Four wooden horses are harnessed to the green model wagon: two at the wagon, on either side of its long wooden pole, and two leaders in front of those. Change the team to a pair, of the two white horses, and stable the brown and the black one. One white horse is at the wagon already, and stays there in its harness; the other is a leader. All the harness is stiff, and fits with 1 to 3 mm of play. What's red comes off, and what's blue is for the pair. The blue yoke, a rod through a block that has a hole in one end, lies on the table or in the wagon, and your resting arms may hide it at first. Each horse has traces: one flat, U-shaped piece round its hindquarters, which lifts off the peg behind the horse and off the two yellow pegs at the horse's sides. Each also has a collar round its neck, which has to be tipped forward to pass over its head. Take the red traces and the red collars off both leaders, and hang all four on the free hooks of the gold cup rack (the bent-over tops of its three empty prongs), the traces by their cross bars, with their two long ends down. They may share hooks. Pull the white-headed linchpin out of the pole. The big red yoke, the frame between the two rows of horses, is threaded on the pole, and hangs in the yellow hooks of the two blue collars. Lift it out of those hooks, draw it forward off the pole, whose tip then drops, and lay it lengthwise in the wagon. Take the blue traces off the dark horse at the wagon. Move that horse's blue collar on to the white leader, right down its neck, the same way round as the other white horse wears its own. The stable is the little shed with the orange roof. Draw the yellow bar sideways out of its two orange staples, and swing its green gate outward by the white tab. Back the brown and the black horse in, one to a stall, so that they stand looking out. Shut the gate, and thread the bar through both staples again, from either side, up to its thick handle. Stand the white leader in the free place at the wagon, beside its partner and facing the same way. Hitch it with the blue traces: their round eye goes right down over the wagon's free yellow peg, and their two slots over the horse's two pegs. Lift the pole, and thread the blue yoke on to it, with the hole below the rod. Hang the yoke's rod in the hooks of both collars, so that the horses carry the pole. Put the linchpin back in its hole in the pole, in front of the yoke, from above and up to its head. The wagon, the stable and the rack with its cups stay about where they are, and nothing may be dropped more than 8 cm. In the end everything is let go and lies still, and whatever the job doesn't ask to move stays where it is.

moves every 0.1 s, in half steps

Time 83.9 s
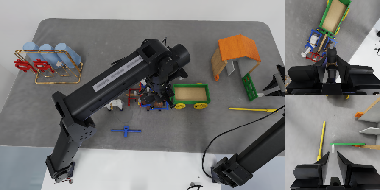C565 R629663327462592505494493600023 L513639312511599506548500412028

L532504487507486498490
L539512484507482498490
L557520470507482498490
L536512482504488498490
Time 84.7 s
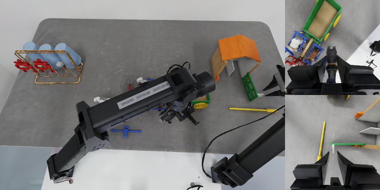C565 R629663327462592505494493600023 L529649300512599510560501420028

L529520494505488496490
L535528494506484495490
L544536485508486496490
L531526488507490498490
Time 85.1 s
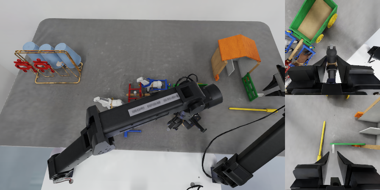C565 R629663327462592505494493600023 L536656295512599511565500424028

L524518498507490498490
L521514506508490496490
L520518503507492498490
L519514502507492498490
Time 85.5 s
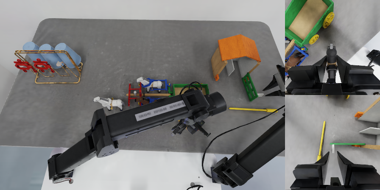C565 R629663327462592505494493600023 L540661293513598512568500427028

L515508504507494498490
L514502508507494498490
L511502508507494498490
L508504509506494499490
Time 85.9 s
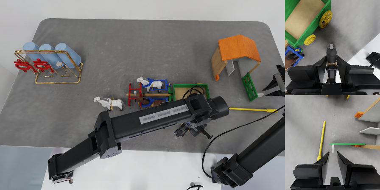C565 R629663327462592505494493600023 L542663291513598512570499429028

L508502509506496499490
L508502509506496499490
L506498509507496498490
L503494512507498498490
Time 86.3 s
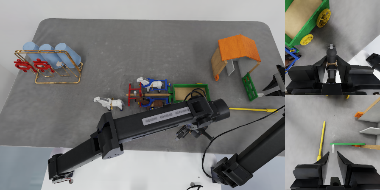C565 R629663327462592505494493600023 L543665291513598512571499430028

L501490516507498498490
L501486516507498498490
L499486514506498499490
L499486514506498499490
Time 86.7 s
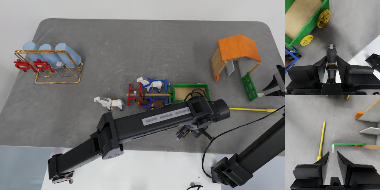C565 R629663327462592505494493600023 L544665291514598513571499430028

L499490512
L496498509
L498498506
hold
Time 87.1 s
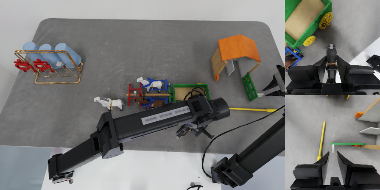C565 R629663327462592505494493600023 L543664292513598515572501430028

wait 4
L500504500
L502510501
L503516500
L502514501
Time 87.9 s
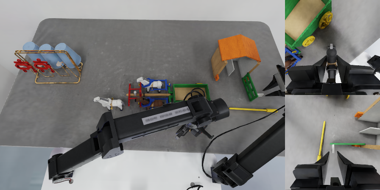C565 R629663327462592505494493600023 L543666292513598515572501430028

L502512501
L502510501
L502506501
hold
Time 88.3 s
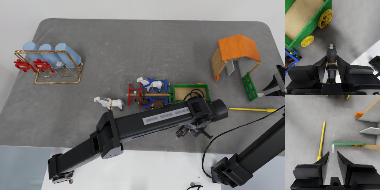C565 R629663327462592505494493600023 L544667292513598515572501430028

hold
hold
R477492480502514501500 L501502498501500498514
R456482462502528501500 L500502500501500498512
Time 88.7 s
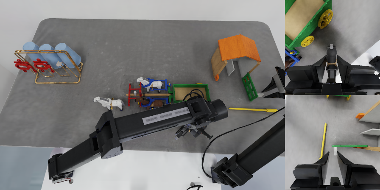C565 R626662324461592505498494600023 L544667293514598515572501430035

R463478470503530500500 L501500498501500498508
R462480474504532501500
R452484467503536502500
R462484477504530501500
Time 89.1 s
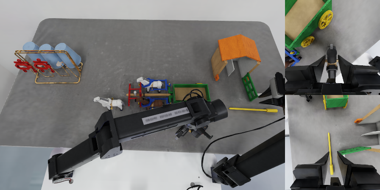C565 R617658316463592513518493598023 L544667293514598515572500430039

R463484480504532501500 L495476496
R453486472503538502500 L490450493
R464486481502530501500 L490456493
R462486484504530501500 L490472500499502502500
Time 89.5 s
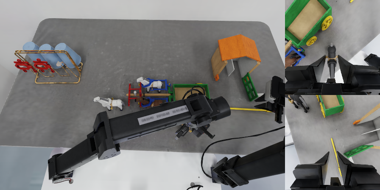C565 R610656310466592521536493593023 L543660292515598516571500430039

R451488476503536502500 L491486506
R463488482503528502500 L492494507
R470490490503526502500 L484488528500508503500
R467492488504528501500 L475478546500514503500
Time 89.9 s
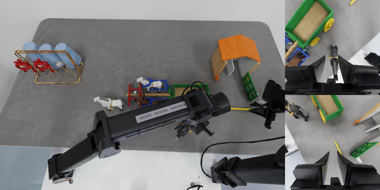C565 R602654305470592526552493585023 L541657295515598516569501428039

R460486483504530501500 L470466560502516501500
R460488483503532502500 L467464558500518500500
R460490483503532502500 L462466551499520502500
R462490484503532502500 L460468550498520503500
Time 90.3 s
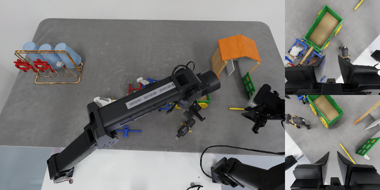C565 R593652300475591532567493574023 L535649307517597516562502422039

R461490486504532501500 L452472547499520504500
R462490484504532501500 L444482541497522508500
R465490484504532501500 L443484540495522506500
R466492485503534502500 L438484536495524506500
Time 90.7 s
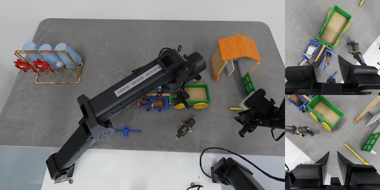C565 R585651296480591537580493560023 L524645317514598514552504415039

R465492486502534501500 L434488531495524506500
R465492486503534500500 L435492526492524507500
R465492486504534501500 L433498519494524505500
R467492488503536502500 L428502513492524504500
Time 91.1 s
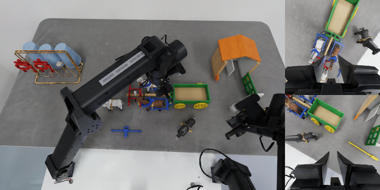C565 R577650291487590541589493545023 L510644322510599509540504409039

R467492488503534502500 L433500512496524499500
R467492488503536502500 L436504509497522498500
R468494486503538502500 L435510503498522496500
R468494489503538502500 L434512501496522495500
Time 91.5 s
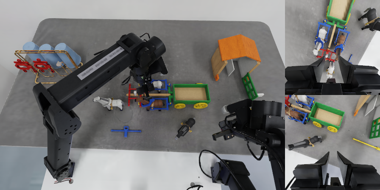C565 R569649287493590542596494528023 L496645324510599506529503404039

R468494489503538502500 L435516496498522493500
R467492490504540501500 L436520492498520493500
R470492490506540502500 L440520490499520494500
R470490493506542502505 L441524485499520494500
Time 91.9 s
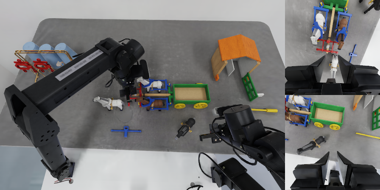C565 R561649283500591541599495511024 L481649323512599504518502402039

R469490494506542505505 L443528480498518493500
R468490496506542505500 L446530479499518492500
R468490496508542503500 L446530479499518492500
R467492498509542504500 L446530479499518492500
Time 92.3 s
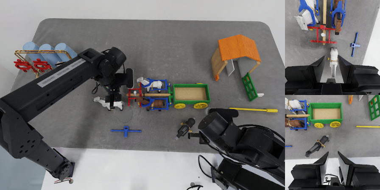C565 R554649280509591540599495491028 L469655319513599502508501400039

R467492498509540504500 L447532478499516492500
R458492496509544504500 L472518484499512494500
R448494493509550504500 L496504492499506494500
R444496495509552504500 L508498496499504494500
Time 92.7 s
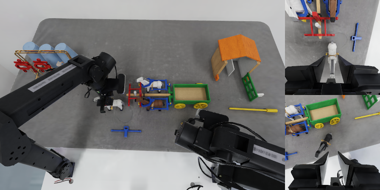C565 R545649277518591536594494467028 L463659317515599503503502400039

R444496495509552504500 L508500493496502495500
R467494500509534504500 L506500492496502495500
R472498501508530506500 L506500492496500495500
R467498500506530505500 L504500495
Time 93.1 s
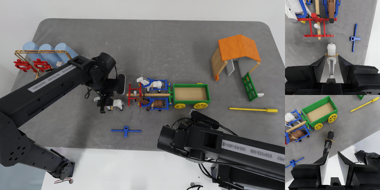C565 R537649276526591533584496446028 L463659316516599501502501400039

R464500498505530504500
R480500500503520502500
R485498504506516502500
R485500504504516501500
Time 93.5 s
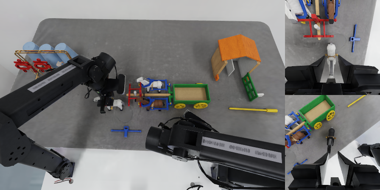C565 R532650276530591530577496436028 L463659316517599501502501400039

R482500504504514501500
R485500504503514502500
R486500505504512501500
R485500504504512501500
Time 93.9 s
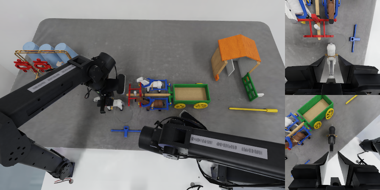C565 R529651276532591528571497430028 L463659316517599501502501400039

R485500504504512501500
R492498504504508501500
R499498504
R502498504
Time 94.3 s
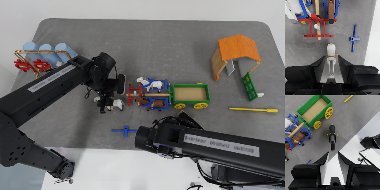C565 R527651275533591527568497427028 L463659316517599501502501400039

R500496503
R502496504
R502498504
R501498506
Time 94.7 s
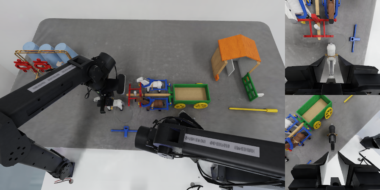C565 R528651276533591527568497427028 L463659316517599501502501400039

R499498504
hold
hold
hold
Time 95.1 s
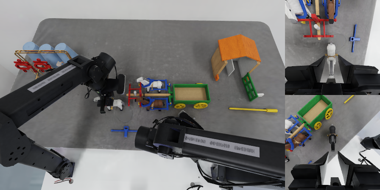C565 R528651276533590528568498427028 L463659316517599501502501400039

hold
R504512505500498500500 L504514501
R507522508500496500500 L508526503
R506524509 L509528504
R504520508 L509524504
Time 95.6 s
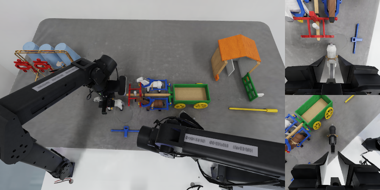C565 R529654277533590529569498427028 L464662316517599501503501400039

R504518508 L508520503
R502516507 L506518502
R502516507 L506518499
R504512505 L506514499
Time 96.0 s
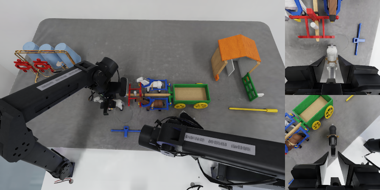C565 R530657278533590529569498427028 L465666317517599501503501400039

R502510504 L504512501
R502510504 L504512501
R502508504 L504510501
R502506504 L504508501
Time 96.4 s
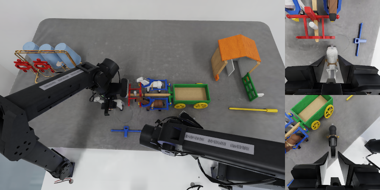C565 R530658278532590529569498428028 L465667317517599501503501400039

R500504503 L503506500
L501504498
L501504498500502500478
L503502500500502500478
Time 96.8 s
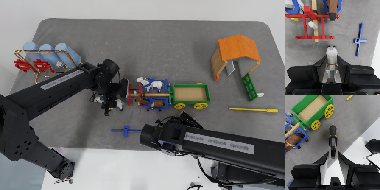C565 R530659279532590529569498428028 L465668317517599501503501400029

L503502500500500500488
L503502500500500500490
L503500500500500500490
L500500500500502500490
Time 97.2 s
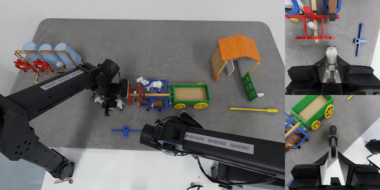C565 R530659279532590529569498428028 L465668317517599501503501400028

R500500500500498500473
R500500500500498500473
R500500500500500500486
R500500500500500500489
